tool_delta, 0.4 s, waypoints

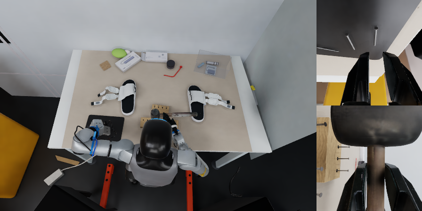R 53 933 446, -44 7 89, -3 -100 6, 20. L -368 994 333, -41 91 -6, 16 0 -99, 16. Camera 1037, 2 88 48, 100 -2 0

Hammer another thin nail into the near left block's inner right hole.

R500500500500500500480 L505501514500499499499
